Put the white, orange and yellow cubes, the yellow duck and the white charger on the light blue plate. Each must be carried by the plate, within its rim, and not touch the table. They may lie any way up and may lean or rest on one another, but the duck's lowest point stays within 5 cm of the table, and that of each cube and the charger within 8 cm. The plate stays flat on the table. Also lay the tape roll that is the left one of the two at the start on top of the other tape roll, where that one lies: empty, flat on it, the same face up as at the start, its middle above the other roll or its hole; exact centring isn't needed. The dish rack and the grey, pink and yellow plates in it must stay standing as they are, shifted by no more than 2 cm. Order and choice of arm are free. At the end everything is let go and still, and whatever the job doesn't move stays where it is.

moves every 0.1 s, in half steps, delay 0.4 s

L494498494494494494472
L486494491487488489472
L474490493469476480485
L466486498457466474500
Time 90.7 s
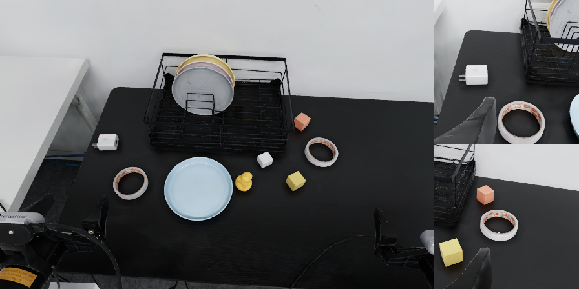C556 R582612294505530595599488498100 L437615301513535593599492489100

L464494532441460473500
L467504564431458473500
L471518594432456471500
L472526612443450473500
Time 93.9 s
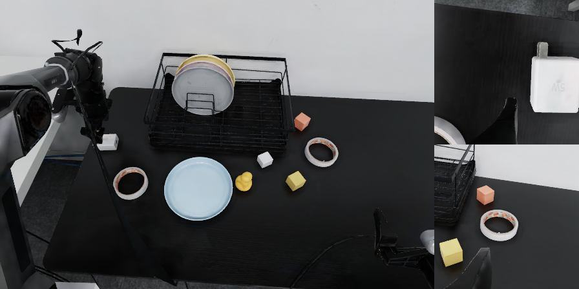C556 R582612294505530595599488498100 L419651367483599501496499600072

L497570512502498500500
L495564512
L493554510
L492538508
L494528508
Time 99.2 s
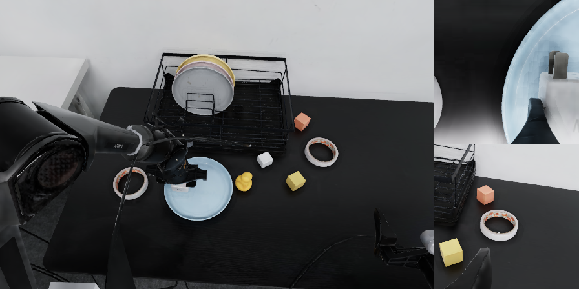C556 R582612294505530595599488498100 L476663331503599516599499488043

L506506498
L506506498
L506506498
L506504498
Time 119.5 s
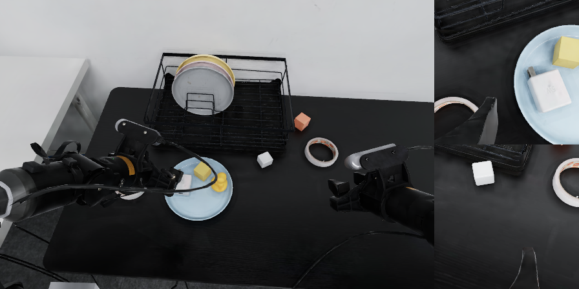C556 R559629317481574565597502526049 L463627322527582551591496459098

R434562571508500502500 L418448424504472504500
R443552561508502502500 L435456433504476504500
R460536544506502502500 L456464452504482504500
R474526531506502502500 L470470465504488504500
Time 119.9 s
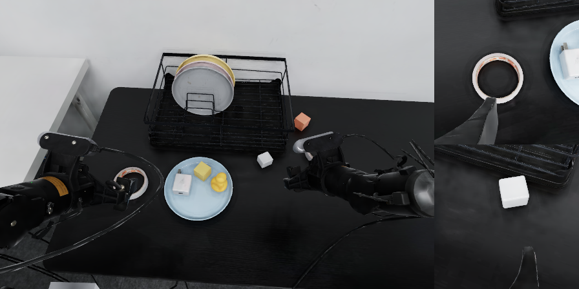C556 R544643333480574564596502527049 L444614308516579559598496478098

R487512519 L487478483504494502500
R495504510 L496482492
R498500508 L500484498
R498500506 L500486500
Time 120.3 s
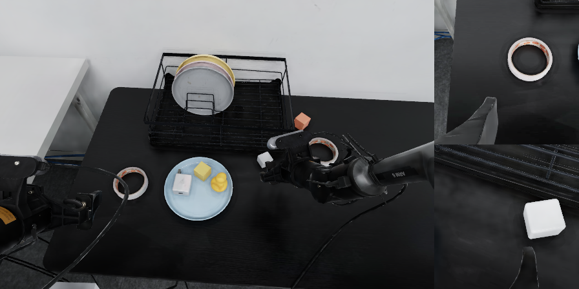C556 R536651340480573566596502528049 L435610299507578562600498490098

R498498506 L500486500
R498498506 L500486500
R498498504 L500488500
L500494500
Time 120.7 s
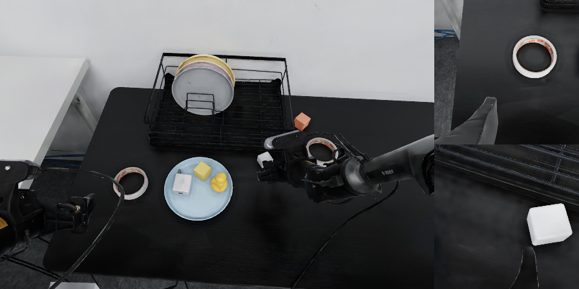C556 R536652341480572566596501528049 L434609298506578562600499492098

hold
hold
hold
R497516512
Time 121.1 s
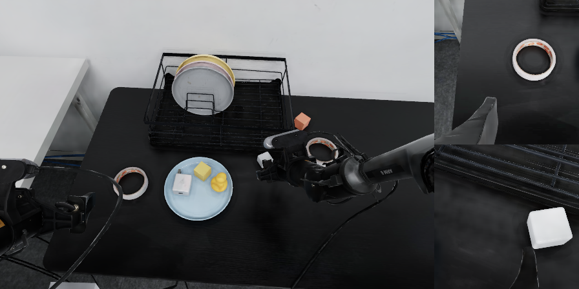C556 R536652341480571567596501528049 L434607298506577563600499491098

R493530522
R490546535
R486554539
R490552537
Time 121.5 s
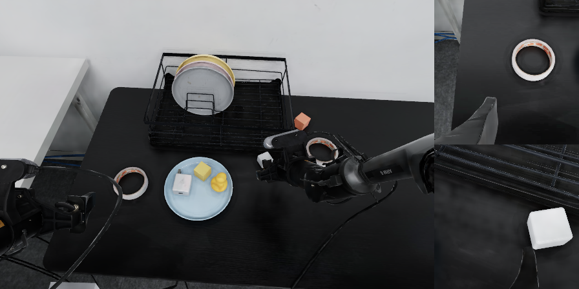C556 R536652342480571567596501527049 L434607298507577563600499492098

R494546530
R497532522
R501530512
R502518504
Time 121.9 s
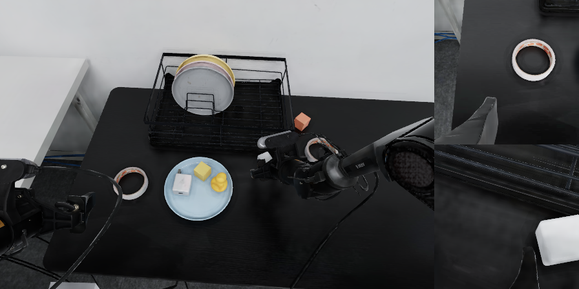C556 R533661347480572567596502527049 L434607298506577563600499492098

R502506504
hold
hold
hold
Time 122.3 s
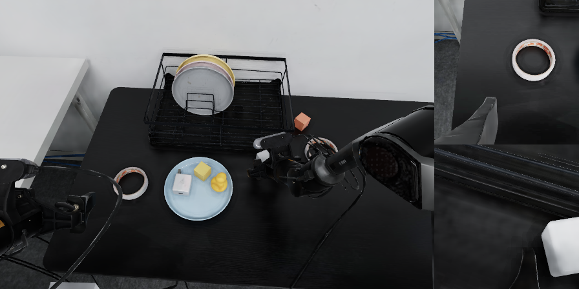C556 R532666350480572567596502527049 L434607298506577563600499492098

hold
hold
hold
hold
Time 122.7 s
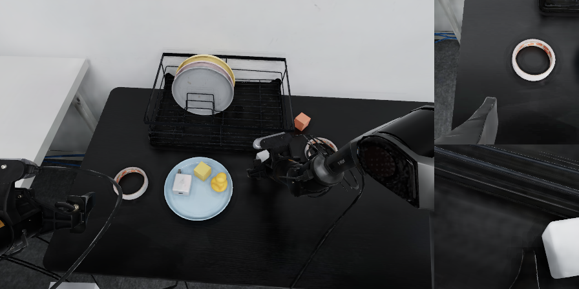C556 R532666350480572567596502527049 L434607298506577563600499492098

R500500500500500500460
R500500500500500500460
R500500500500500500466
R500500500500500500468
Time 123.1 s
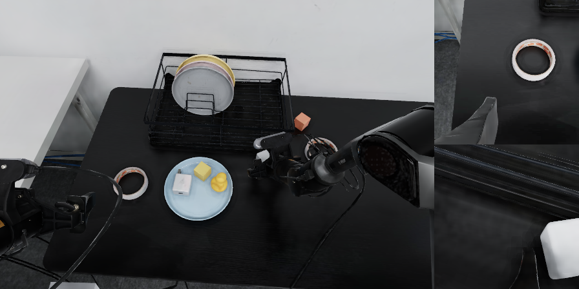C556 R533666350480571567596501527049 L434607298506577563600499492098

R500500500500500500468
R500500500500500500468
R500482500
R500464498
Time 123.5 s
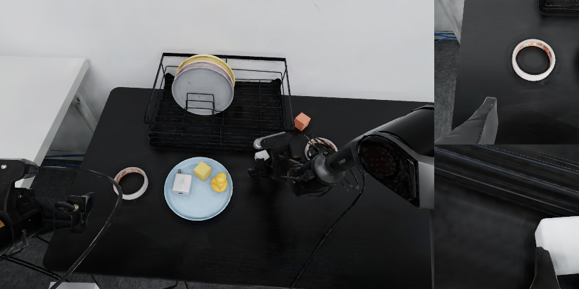C556 R533666350480571567596501527033 L434607298506577563600499492098

R477440481500490498490
R456426462500480498490
R420434432498468498490
R391446409498460498490
R375464396496454498490
R370476390496452498490
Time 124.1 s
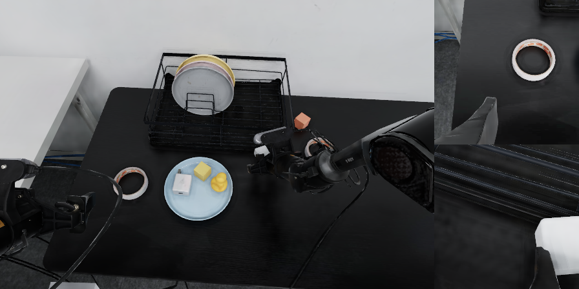C556 R530658350477570568595502530033 L434607298506577563600499492098

R376488394496456498490
R383496400496458498490
R395508413498462498490
R406518425500466498490
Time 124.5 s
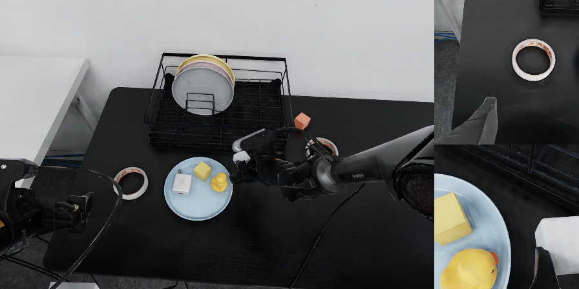C556 R511650336462570561586503551033 L434607298506577563600499492098

R433542443500474496490
R458560462498482494490
R477562481500490498490
R488556493
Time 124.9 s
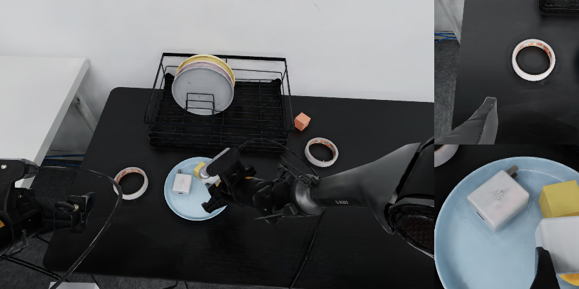C556 R493650322449570550572502569033 L434607298506577563600499492098

R492540496
R492528498
R494512498502500502515
R494504498500500502515
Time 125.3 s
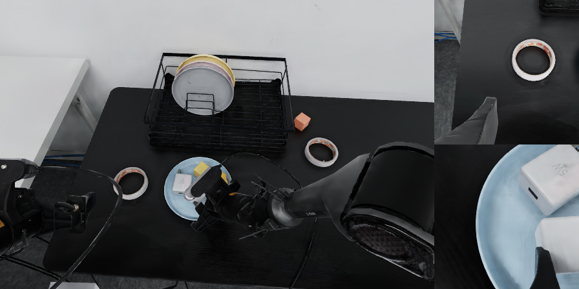C556 R489661317448572545567501574033 L434607298506577563600499492098

R494498498500500502513
R496498498
R496500496
R496500496
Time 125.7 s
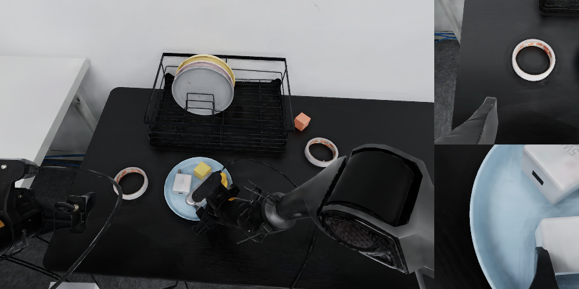C556 R489665317448572546567501574046 L434607298506577563600499492098

hold
hold
hold
hold
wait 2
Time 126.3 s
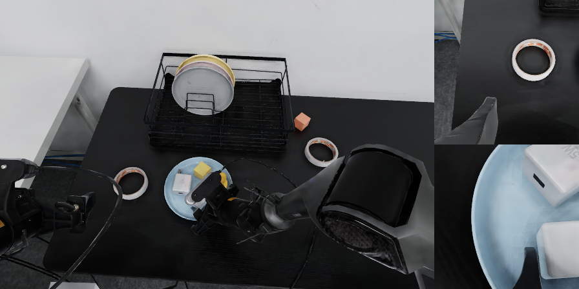C556 R488664317447572546567502574047 L434607298506577563600499492098

R504482498
R506464496
R524432495500500494500
R542410494495502488500
R589424514489506477516
R628444534484512469516
R659474550480514467508
R667488554479512471500
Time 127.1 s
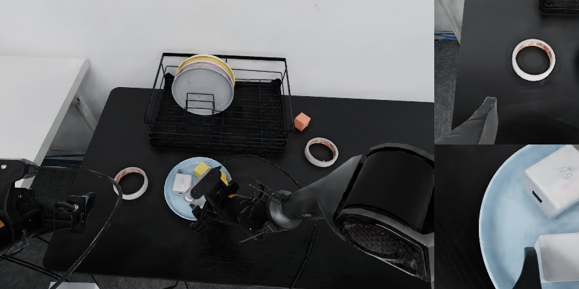C556 R489655317447571546566501575047 L434607298506577563600499492098

R667498554479508477500
R665502554479504483500
R661504556484500491500
R655500562486498499500
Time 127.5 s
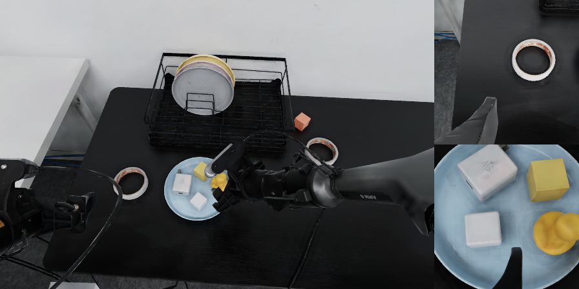C556 R510646326462581545572496569062 L434607298506577563600499492098

R644498575494496504500
R638502581496496508500
R621508594503494514500
R604508609507494522500
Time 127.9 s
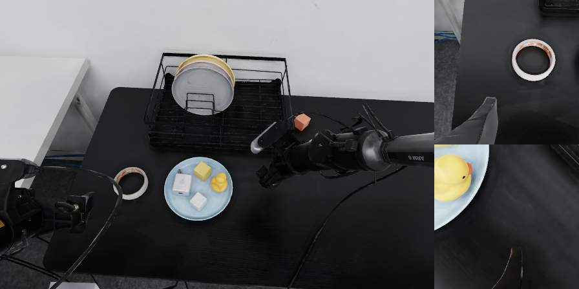C556 R537646337470587539575496567062 L434607298506577563600499492098

R576508616513492525500
R554506617517492527500
R531504601517494525500
R518502585517494523500
